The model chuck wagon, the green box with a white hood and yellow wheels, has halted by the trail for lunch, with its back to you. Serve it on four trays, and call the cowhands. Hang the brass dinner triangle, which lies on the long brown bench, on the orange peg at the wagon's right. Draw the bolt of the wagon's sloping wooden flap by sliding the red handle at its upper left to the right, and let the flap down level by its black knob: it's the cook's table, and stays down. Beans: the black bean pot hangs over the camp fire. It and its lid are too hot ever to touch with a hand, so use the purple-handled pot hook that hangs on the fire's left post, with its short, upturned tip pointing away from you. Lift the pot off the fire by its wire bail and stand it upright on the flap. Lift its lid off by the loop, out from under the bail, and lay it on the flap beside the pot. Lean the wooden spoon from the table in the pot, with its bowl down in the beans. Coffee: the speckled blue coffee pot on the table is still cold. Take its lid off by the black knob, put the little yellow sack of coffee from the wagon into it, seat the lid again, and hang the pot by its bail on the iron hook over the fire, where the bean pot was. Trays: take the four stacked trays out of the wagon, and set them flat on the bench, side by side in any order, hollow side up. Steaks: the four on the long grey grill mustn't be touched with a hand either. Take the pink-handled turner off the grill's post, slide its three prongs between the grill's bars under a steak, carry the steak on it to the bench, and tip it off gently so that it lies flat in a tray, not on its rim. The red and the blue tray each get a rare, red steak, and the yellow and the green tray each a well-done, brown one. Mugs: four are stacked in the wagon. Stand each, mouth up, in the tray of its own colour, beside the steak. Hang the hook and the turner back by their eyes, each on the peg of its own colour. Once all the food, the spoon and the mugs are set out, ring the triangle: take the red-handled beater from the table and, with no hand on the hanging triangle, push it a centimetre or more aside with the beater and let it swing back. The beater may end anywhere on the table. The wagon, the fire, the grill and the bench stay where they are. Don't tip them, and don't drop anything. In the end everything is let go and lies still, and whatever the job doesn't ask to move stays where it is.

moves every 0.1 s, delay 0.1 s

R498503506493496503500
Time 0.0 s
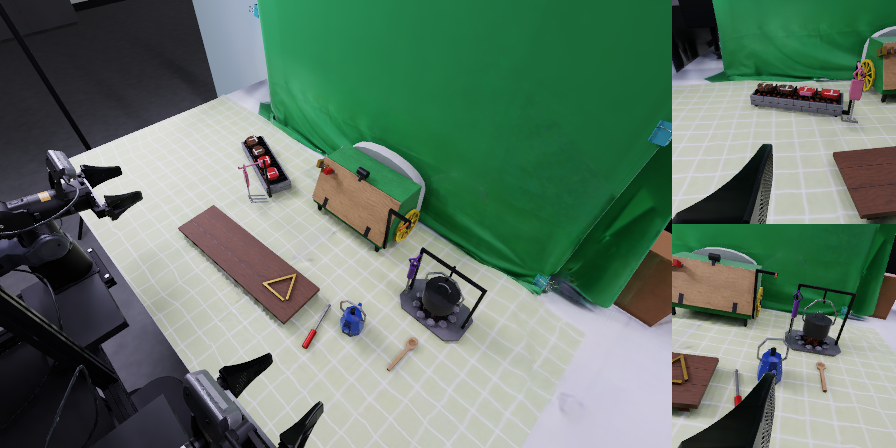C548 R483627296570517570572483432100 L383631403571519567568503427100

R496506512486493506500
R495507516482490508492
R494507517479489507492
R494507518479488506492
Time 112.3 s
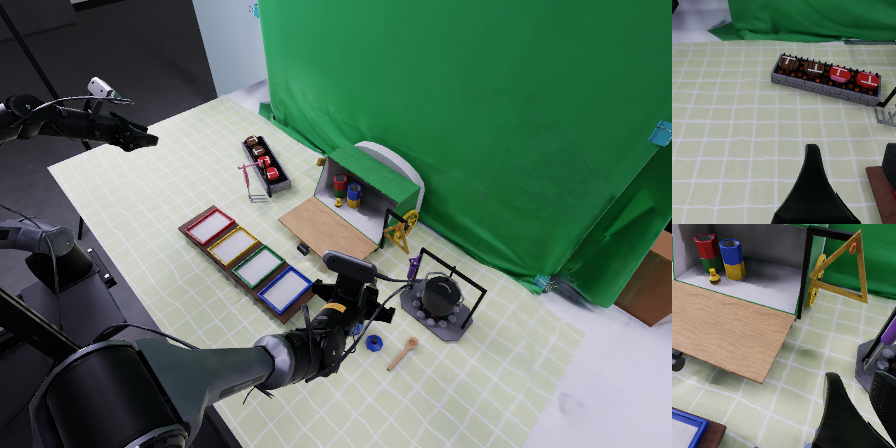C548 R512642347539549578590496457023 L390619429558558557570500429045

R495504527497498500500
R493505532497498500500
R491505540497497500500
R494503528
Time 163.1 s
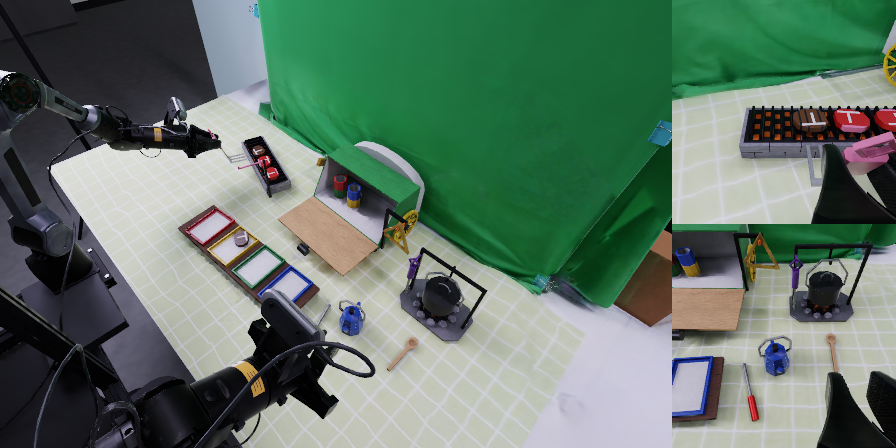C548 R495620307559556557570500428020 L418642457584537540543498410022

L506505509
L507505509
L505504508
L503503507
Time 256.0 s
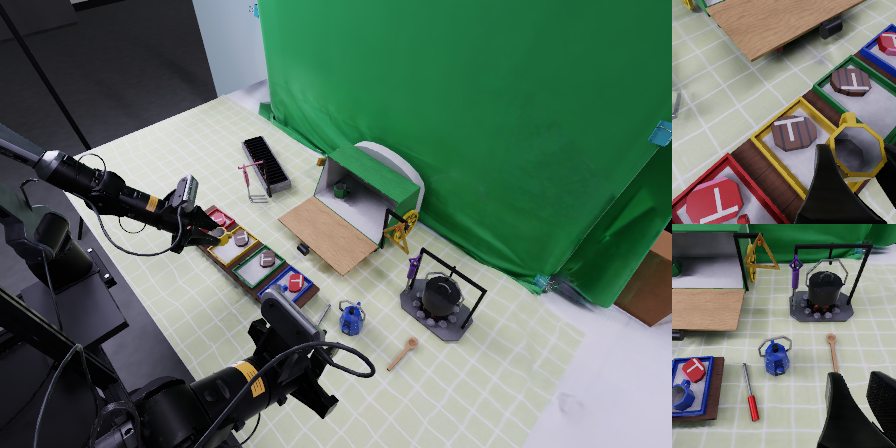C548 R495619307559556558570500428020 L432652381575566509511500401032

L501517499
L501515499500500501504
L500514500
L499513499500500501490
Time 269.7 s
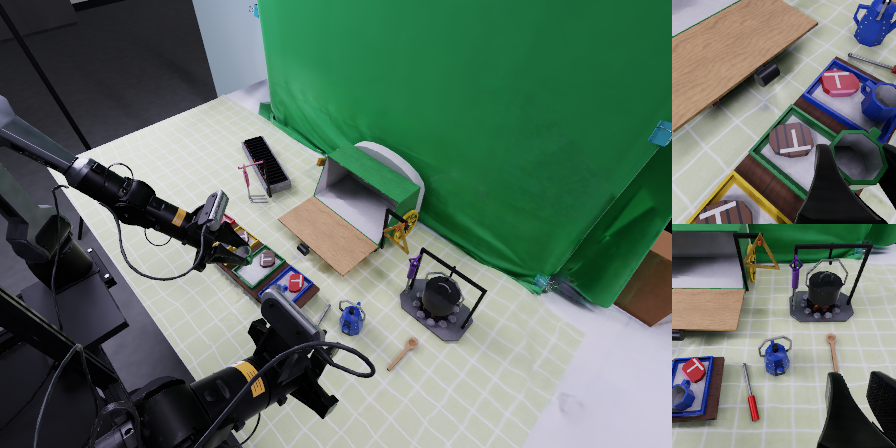C548 R495619307559556558570500428020 L449649367576565496495500400031

L498502497
L498502497500501499490
L499502497
L499502497500501500504
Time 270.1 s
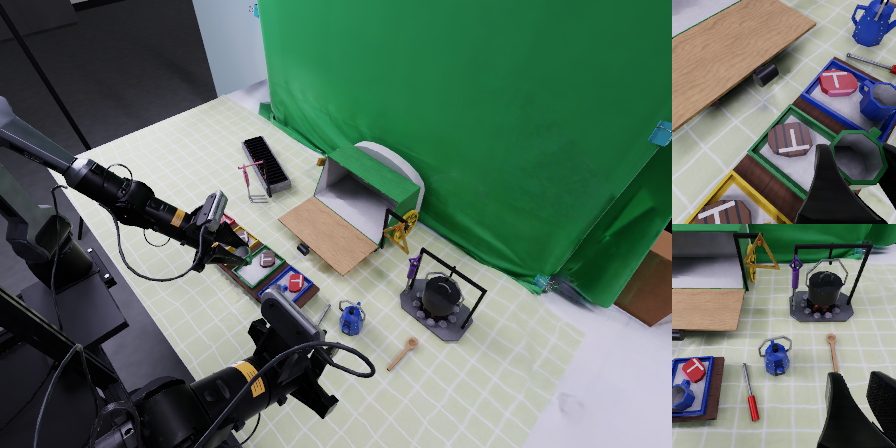C548 R495619307559556558570500428020 L449649366577564496495500400031

L499502498
L499502499500500500490
hold
L500501500500500500504
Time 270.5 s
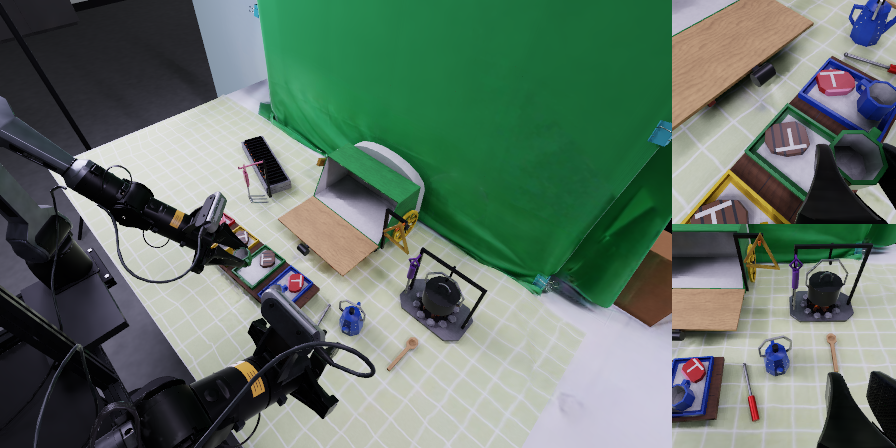C548 R495619307559556558570500428020 L449649366577564496494500400031

hold
L500501500500500500490
L501510501
L502517501500500501504
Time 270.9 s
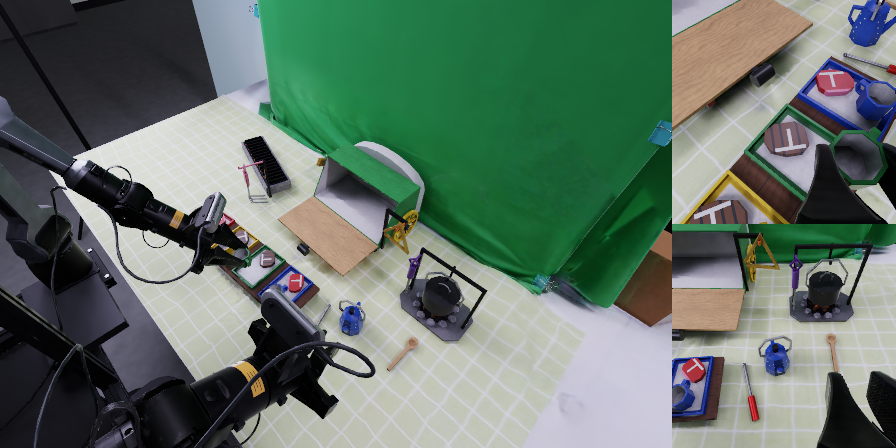C548 R495619307559556558570500428020 L449649366577564496494500400031

L502521502
L502520502500499501490
L502516503
L501513503500499500504
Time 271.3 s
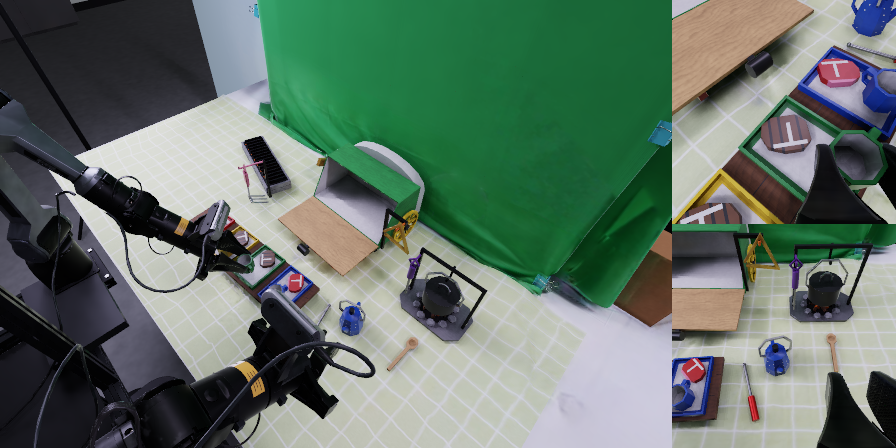C548 R495619307559556558570500428020 L450655365577564495494500400031

L501511503
L500511503500499501490
L500512503
L500512503500499501504
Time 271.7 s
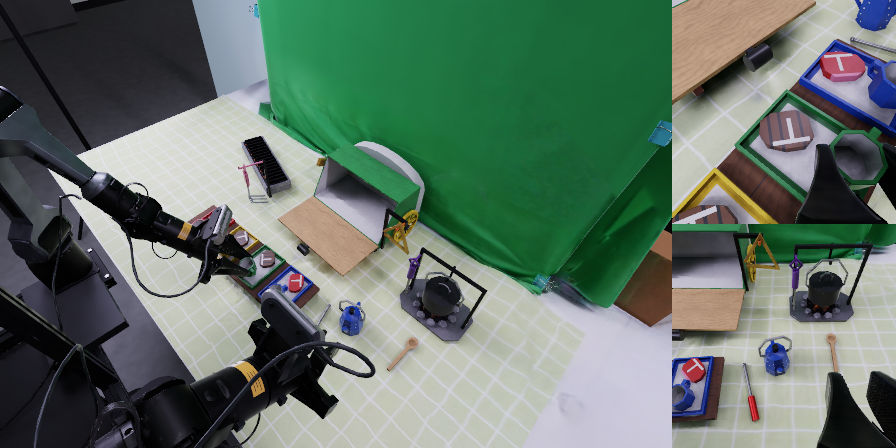C548 R495619307559556558570500428020 L450658365577564495494500400031

L500509503
L500506503
L499503503500499500490
L499503503
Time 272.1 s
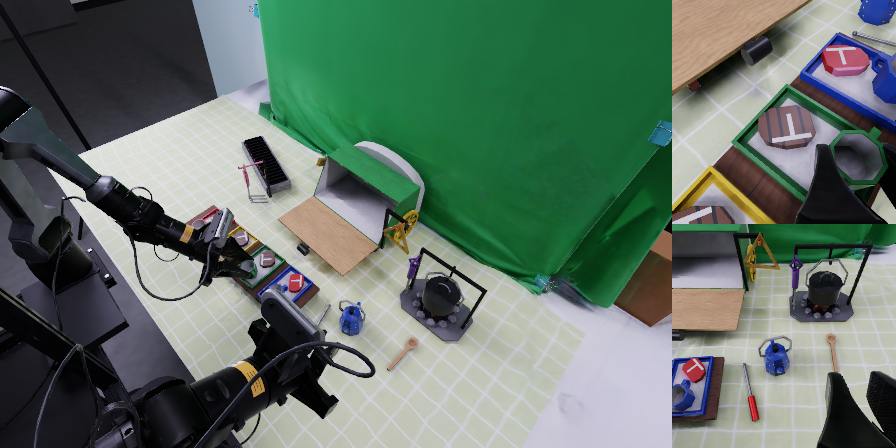C548 R495619307559556558570500428020 L450660365577564495494500400031

L499503503500499501504
L499503503
L499503502500499501490
L500502501
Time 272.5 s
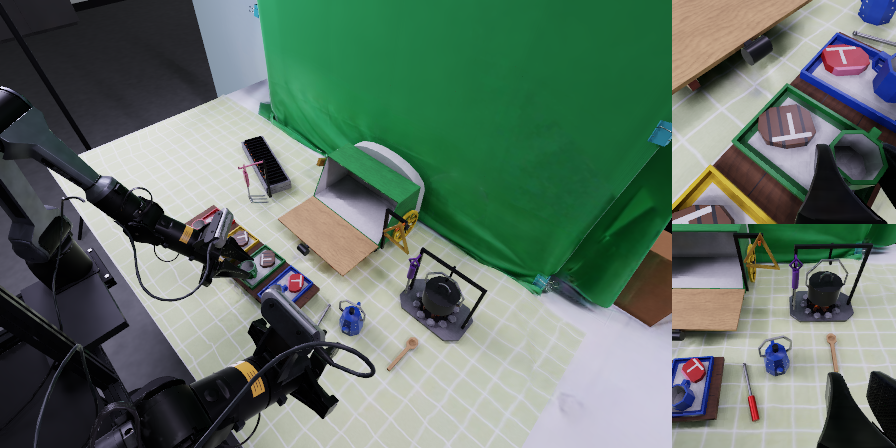C548 R495619307559556558570500428020 L450660365577564496494500400032

L500502501500500501504
hold
L500501501500500500490
hold
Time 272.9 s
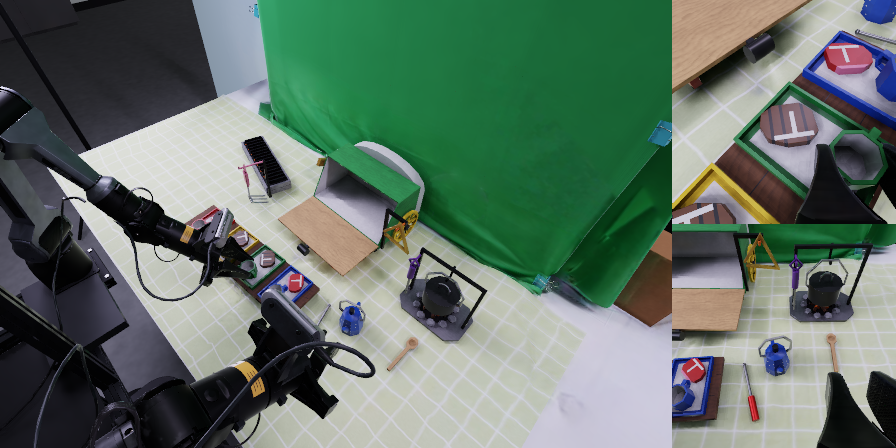C548 R495619307559556558570500428020 L450660366577564496495500400032

L500501500500500500504
R508506511498499503500 L500500500500500500514
R516512522495499505500 L500500500500500500513
R522514529493499506500 L500500500500500500508
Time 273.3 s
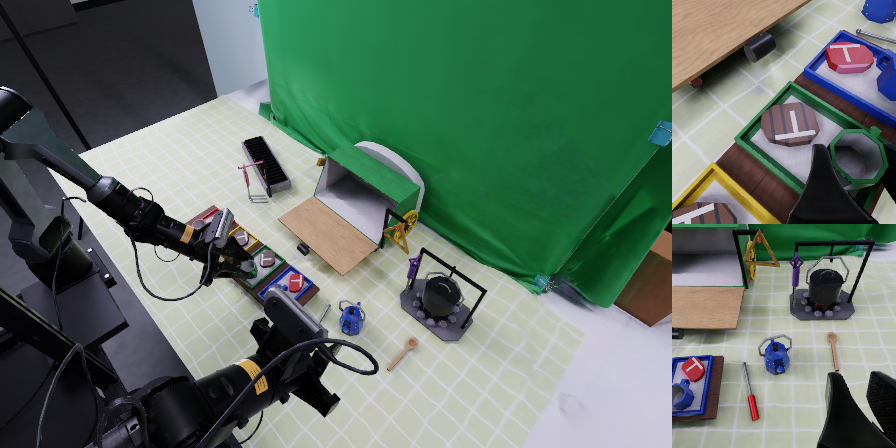C548 R496621308558559556570500428020 L450661366577564496495500400039

R524514533495499505506 L500484499
R525514533495499504506 L500469498
R525514534496499503500 L500456498
R517509524497500502500 L503463498
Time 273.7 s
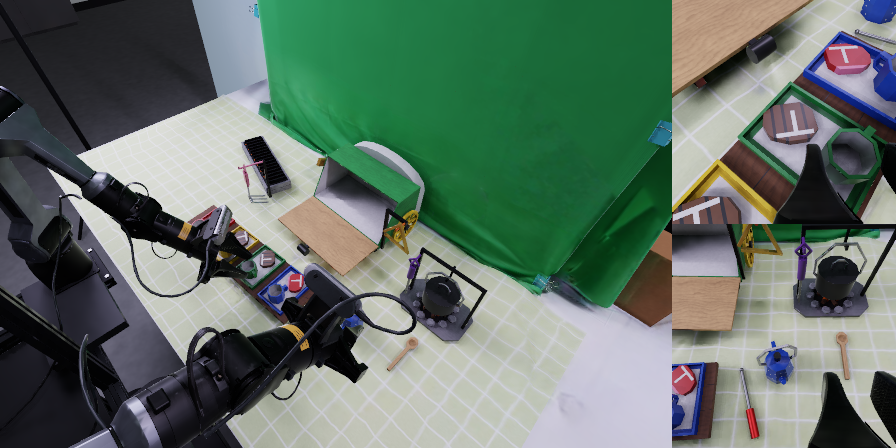C548 R505627318553568552570500429025 L449657366576565496495500400044

R516508523 L491473507499498499500
R519510526499500500500 L480479517499495500500
R522513531499499501500 L472480524499493501500
R517509525 L476486519499494501500
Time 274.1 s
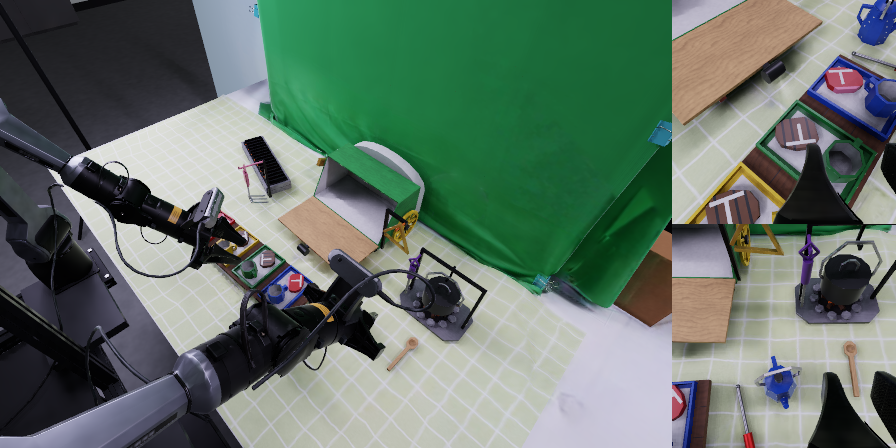C548 R511632325551571549570499428025 L446648369576564499498501400044

R517509525500499500507 L475487519499493501500
R518511528500499500507 L473486522499492500500
R522513532 L469484525499491500500
R516509525 L476487519499493500500
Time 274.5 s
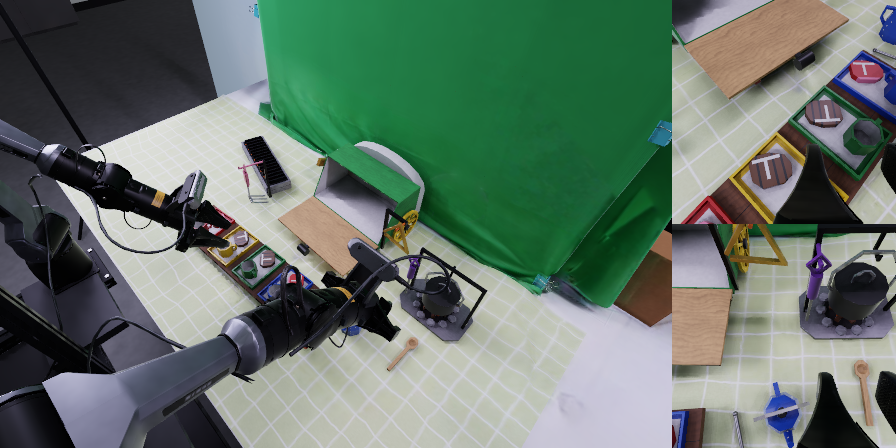C548 R517636333550572548570499429031 L438643377576565505506500400044

R516509525 L475487519499492499500
R518511528502499499500 L472486521500491498500
R522513533 L468484525500489498500
R516509526 L476488519500491499500
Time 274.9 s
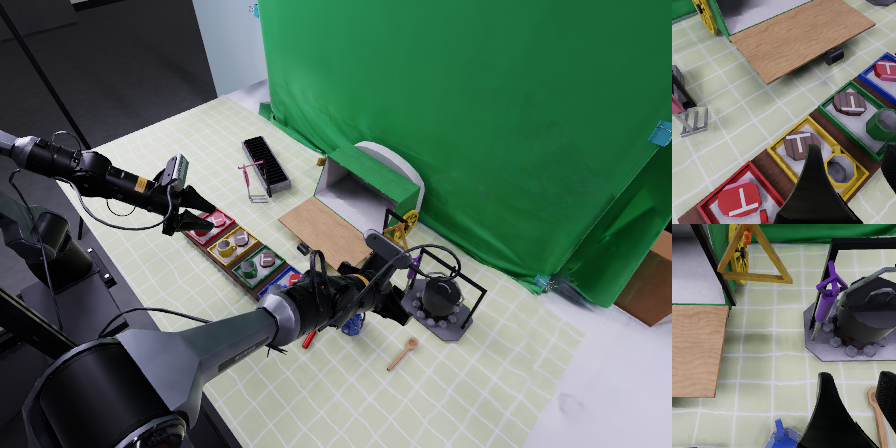C548 R524641341550572548570500428032 L430639385576564512516500401044

R508504515 L476488519500490499500
R502500507 L472487521500489498500
R500498504 L468485525500487497500
R499498504 L475489519500490498500
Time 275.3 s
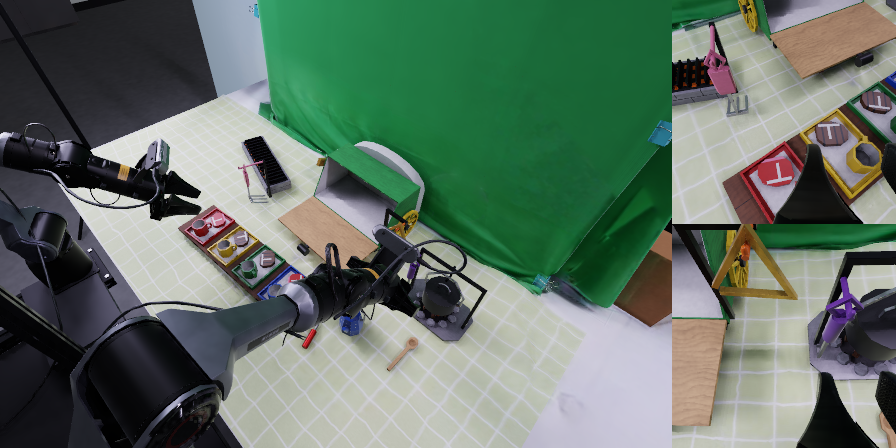C548 R527643346550572549570500429032 L422634393575562522528500404044

R499498504 L475489519500489498500
R500499503 L472487521500487498500
R500499502 L468485525501485497500
L477490517500490498500
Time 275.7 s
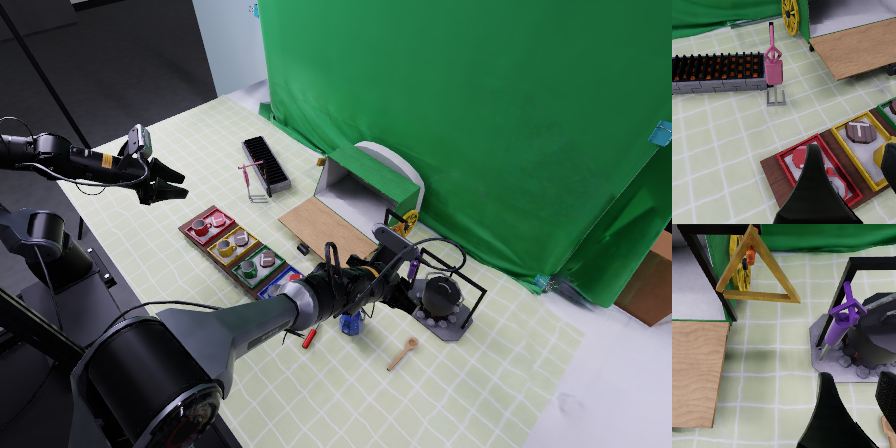C548 R527643346550571549570500429032 L413630400573560533541500409044

L477490517500489499500
L475489518501488499500
L474486520500486498500
L481487516500489498500
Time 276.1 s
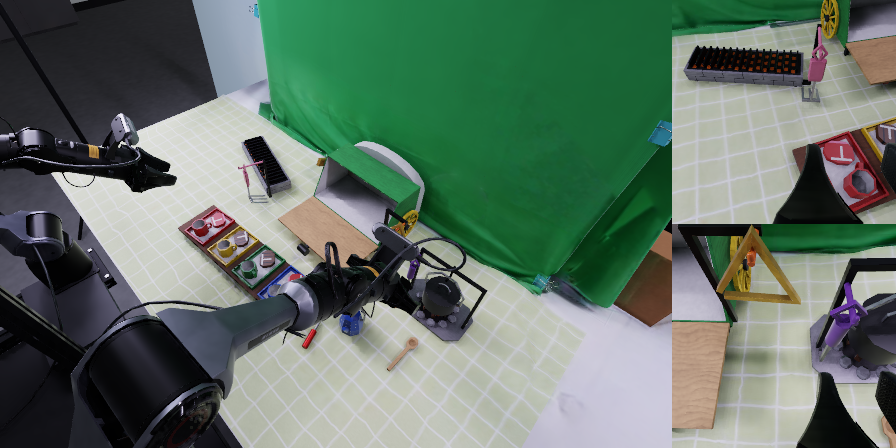C548 R527643346550571550570500429032 L405627407568559543553500415044

L484487513500491498500
L486486512501492498500
L488486511501493498500
L490487509501494498500
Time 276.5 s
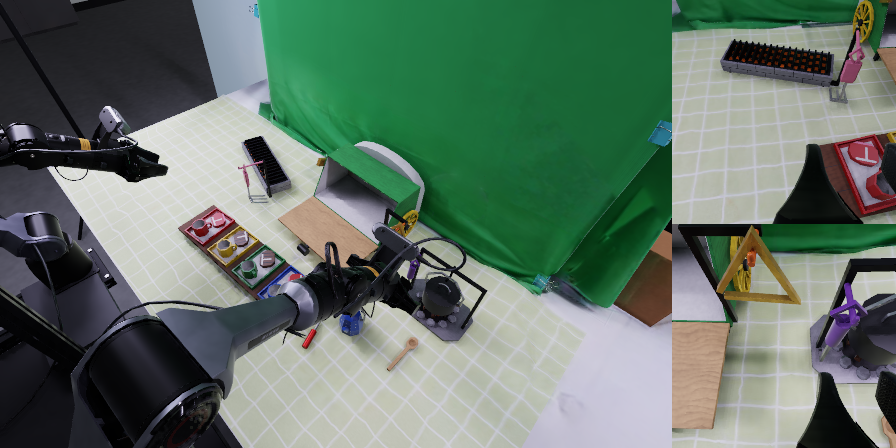C548 R527643346550571550570500429032 L399625412563559551563500422044

L492488507501495498500
L493489505501496498500
L494489505501496498500
L494489505501496498500
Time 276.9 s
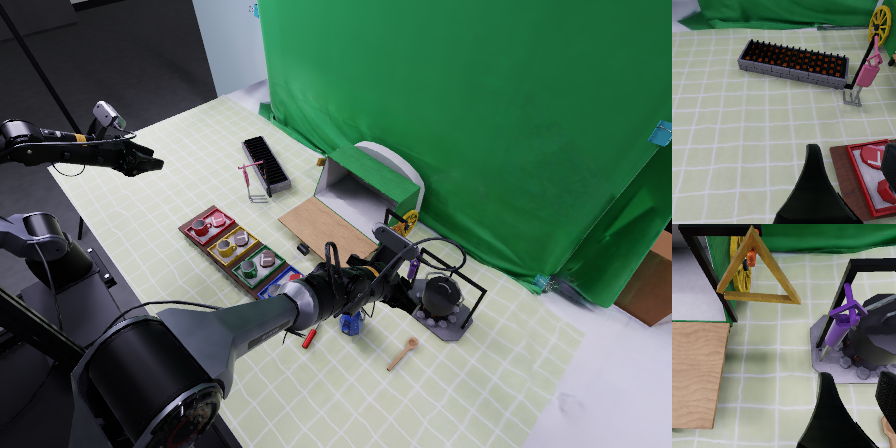C548 R527643346550571550570500429032 L397624415560559554567500426044

L494489506501496498500
L495490505501497498500
L497491502
L499491500
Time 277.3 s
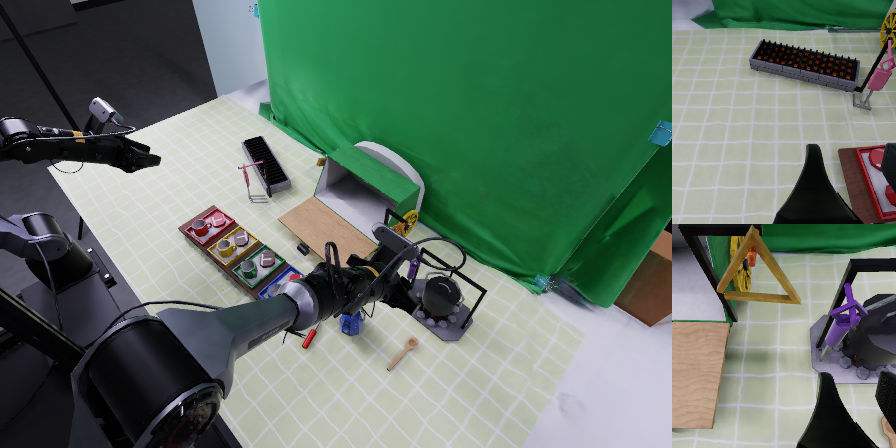C548 R527643346550571550571500429032 L395623417558559557570500429044

L500492499
L501492499
L501492499
L501494499
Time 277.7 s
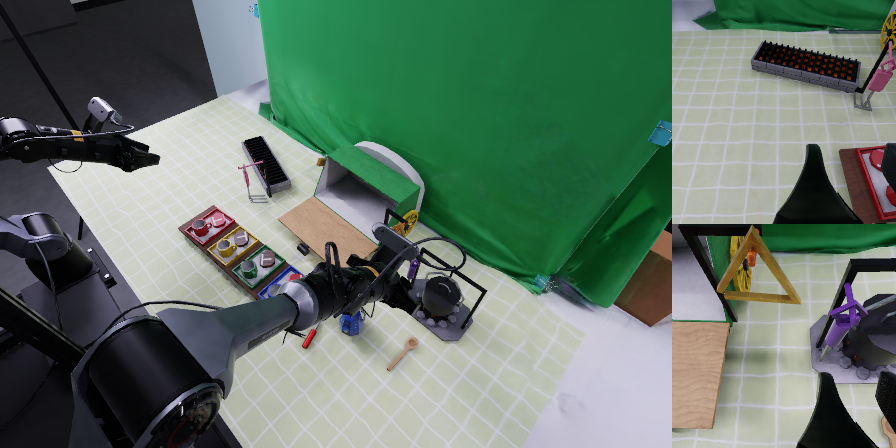C548 R527643346550571550571500429032 L394622417558558557570500429044

L501496499
L500498500
L500499500
hold
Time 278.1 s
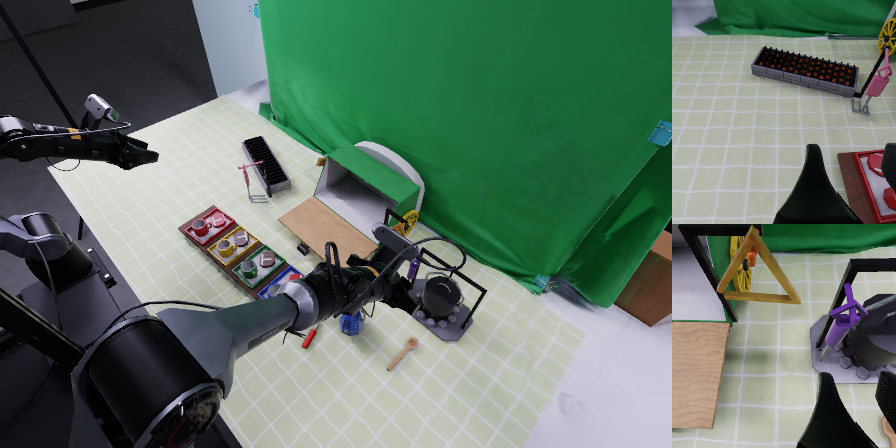C548 R527643346550571550571500429032 L394620417559557558570500429044

hold
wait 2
R508504508
R516508515500501500500
R515508513
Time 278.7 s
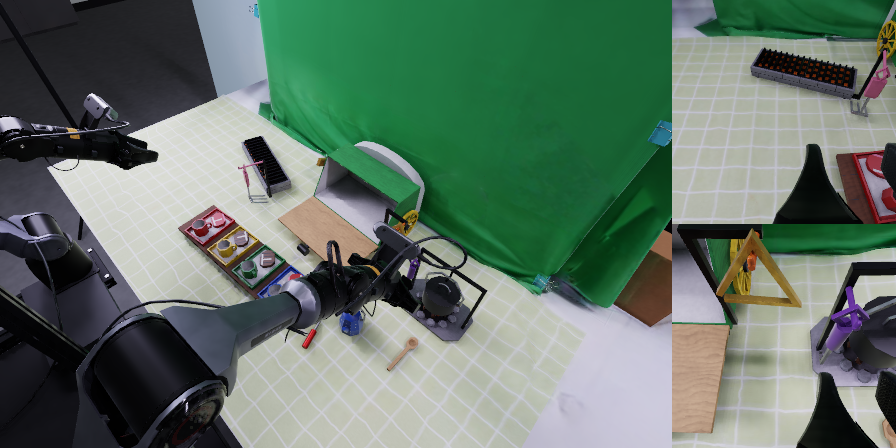C548 R529643348550571550571500429032 L394620417559556558570499429044

R514508512
R514507511
R514506511
R511507508
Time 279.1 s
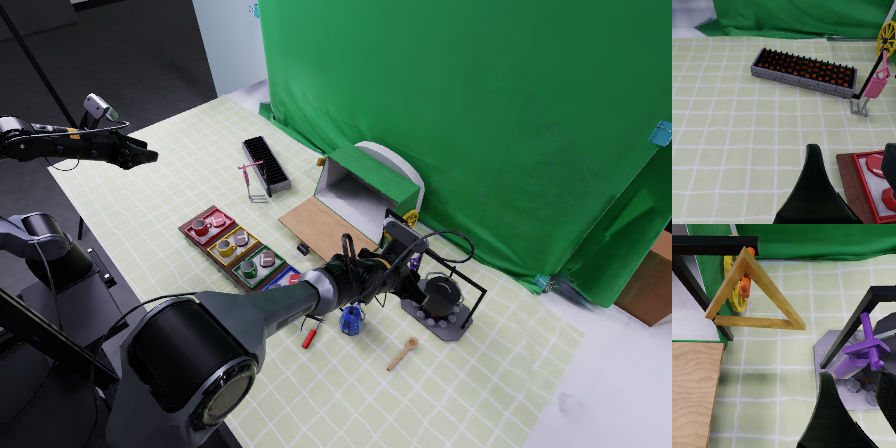C548 R533646353550571549570500429032 L394620417559556558570499429044

R509507506
R507507504
R506504502
R504501500
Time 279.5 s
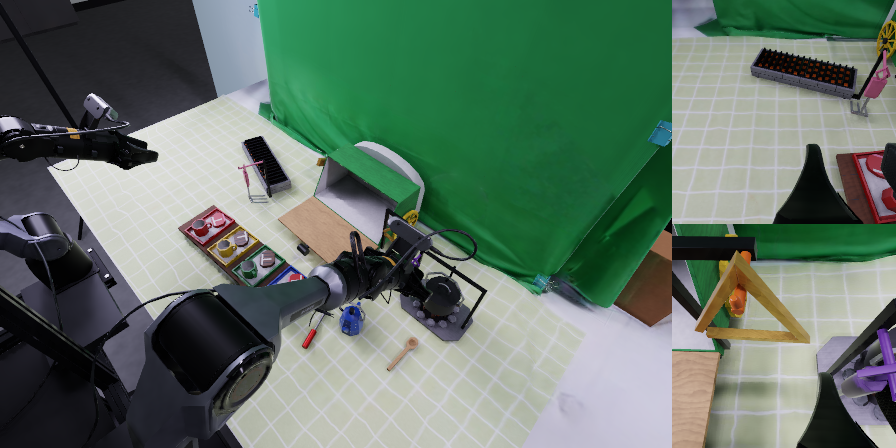C548 R535649355549572549570500429032 L394620417559556558570499429044

R503499499
R503499499
R503499499
R503499499501501500486
R503499499501501500486
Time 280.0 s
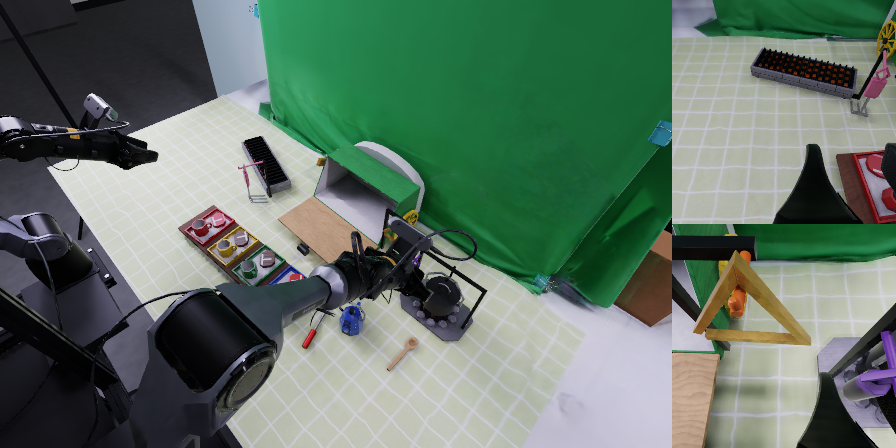C548 R535649356550572549571500429028 L394620417559556558570499429044

R503500498500501500493
R502500499
hold
hold
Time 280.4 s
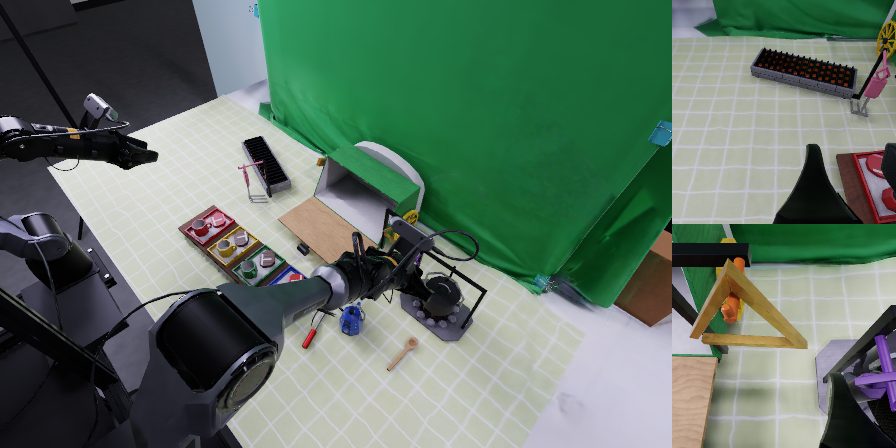C548 R536649356550571549570500429018 L394620417559556558570499429044

R500501499500500500481
R499501499500500500481
R499501499500500500488
R499501499500500500488
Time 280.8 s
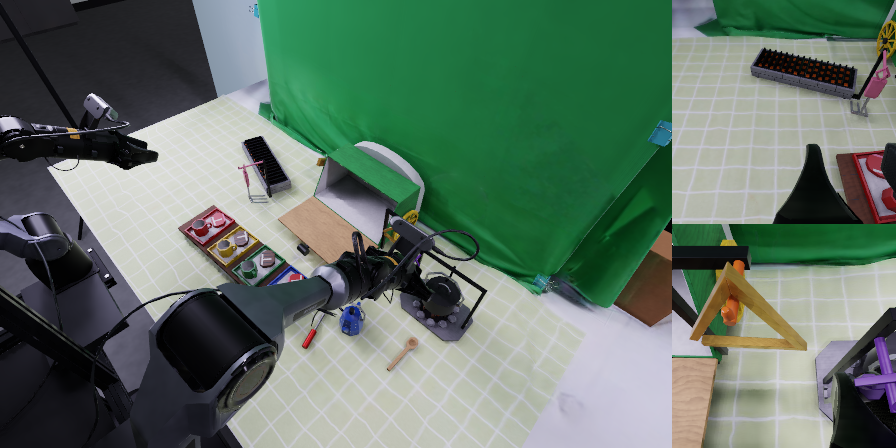C548 R536649356550571550570500429012 L394620417559556558570499429044

R499501499500500500488
R499496499
R499491499
R499491499
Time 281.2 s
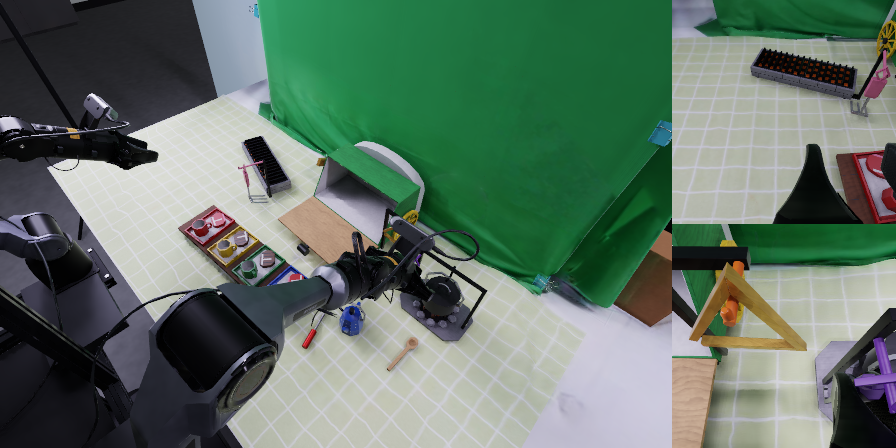C548 R536649356550571549570500429012 L394620417559556558570499429044

R499492499
R500492500
R501492500
R501492500
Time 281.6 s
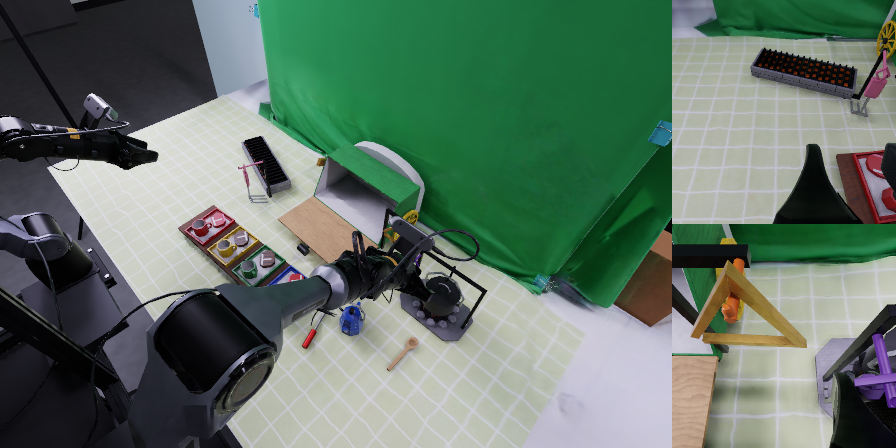C548 R536648355550572549570501428012 L394620417559556558570499429044

R501492500
R501493501
R500496501
hold
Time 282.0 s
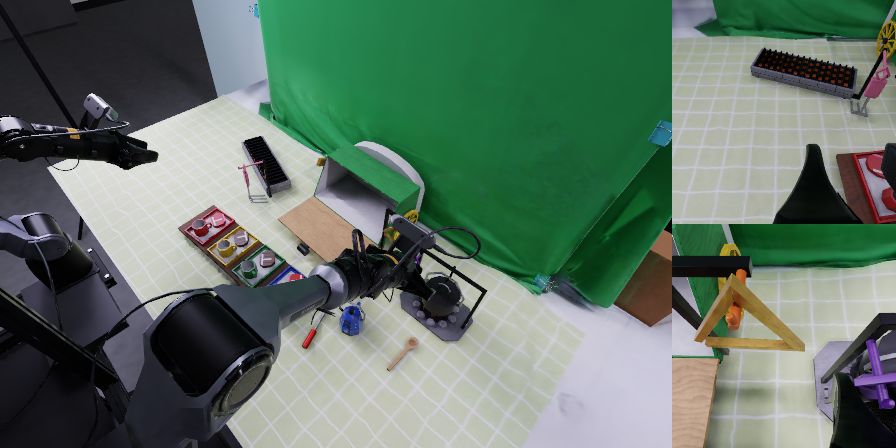C548 R536647355550571549570500429012 L394620417559556558570499429044

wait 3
R499500500
R499500499
R499501499
R498501498
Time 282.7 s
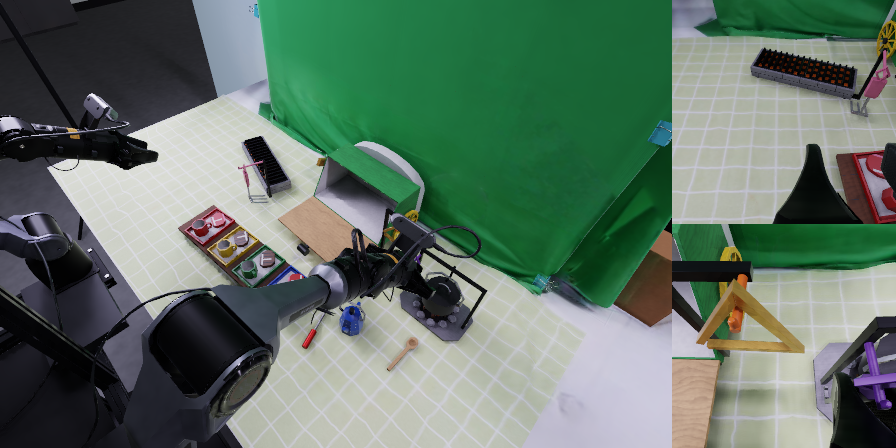C548 R536646355550571550570500429012 L394620417559556558570499429044

R496502496
R494502495
R493503495
R493502495
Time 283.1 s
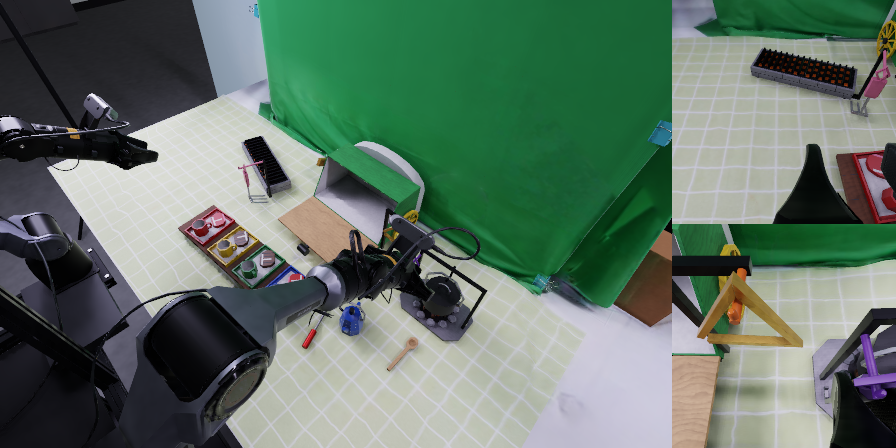C548 R535646354550571549570500428012 L394620417559556558570499429044

R493501496
R492501497
R490501495
R487502492
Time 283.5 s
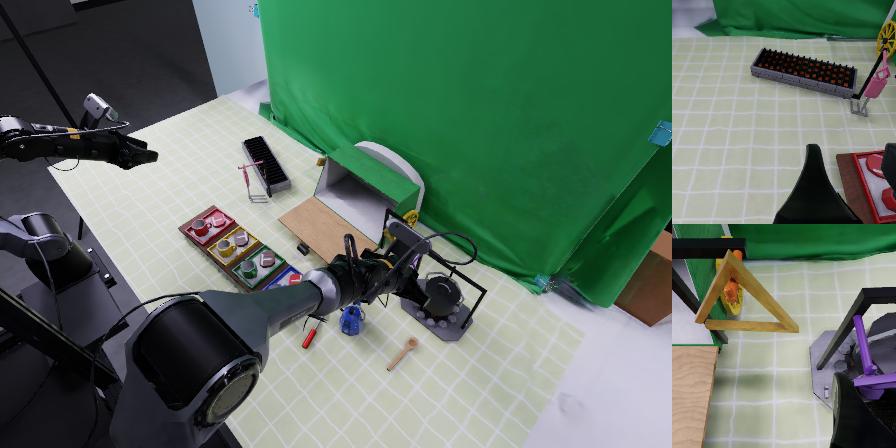C548 R534646352551571548569500428012 L394620417559556558570499429044

R487493486505498497490
R489483481509498495490
R498477483515499491490
R509474484518501487490
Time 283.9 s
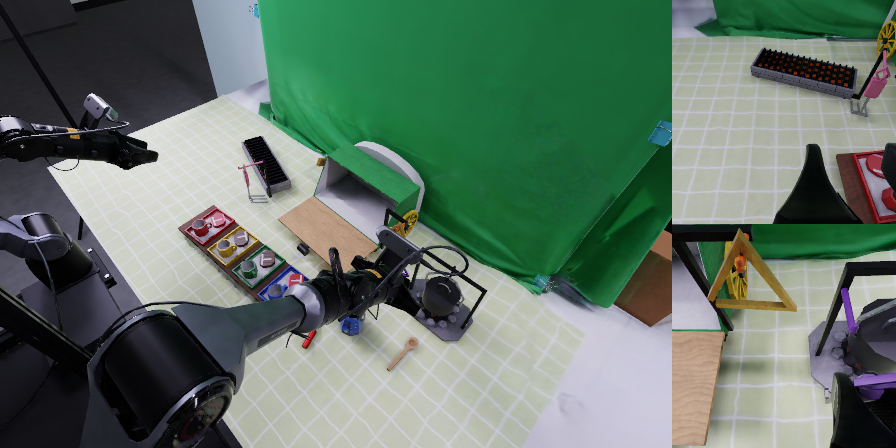C548 R529643347552567553570502429012 L394620417559556558570499429044

R515475486518503483490
R517474485517505481490
R518473484515507479490
R517473484512508477490
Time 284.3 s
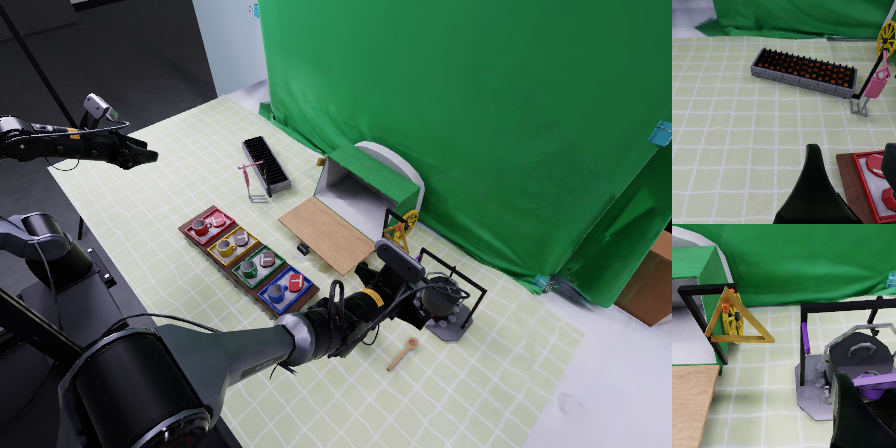C548 R533636342563546562568505427012 L394620417559556558570499429044

R512481488508506484490
R508490492504504491490
R503498496501502497490
R501502498
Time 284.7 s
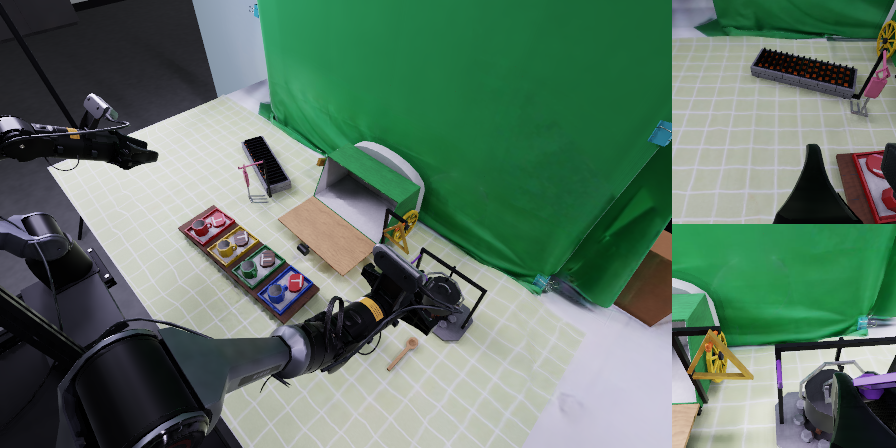C548 R537629339573529562565501424012 L394620417559556558570499429044

R501503498
R501503498
R500502499
R500502499
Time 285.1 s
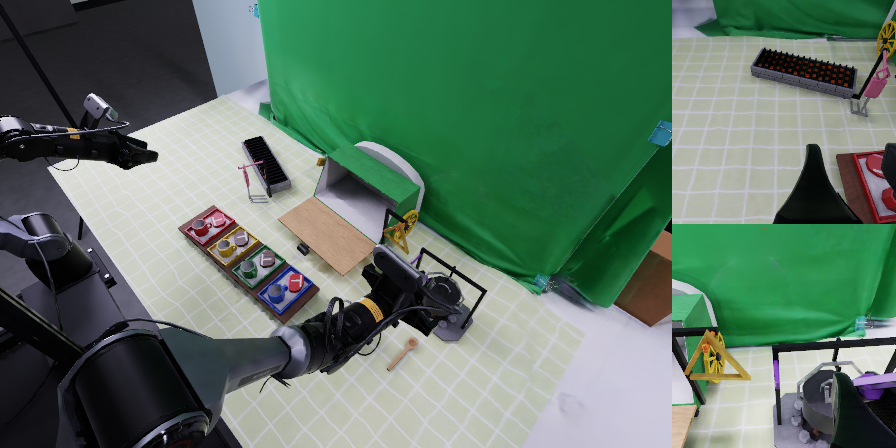C548 R537629339573529561564501423012 L394620417559556558570499429044

R500502500
hold
hold
hold
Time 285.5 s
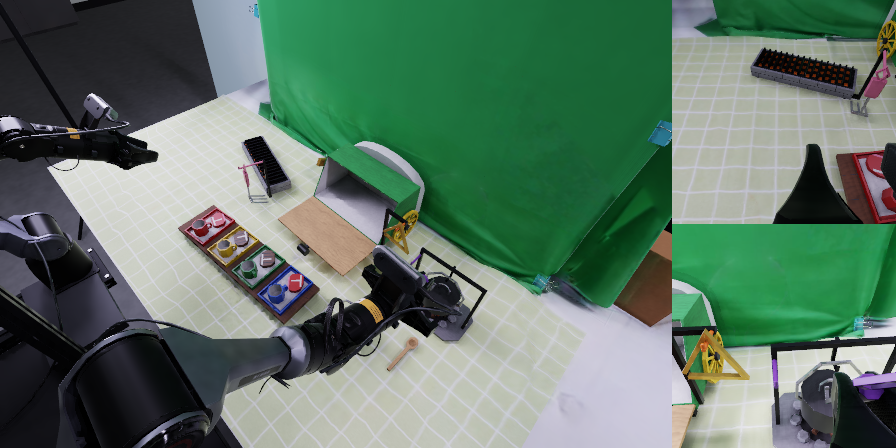C548 R537630339574529561564500423012 L394620417559556558570499429044

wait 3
R504500504499500499490
R508500508
R512498511
R513496512
R513496512
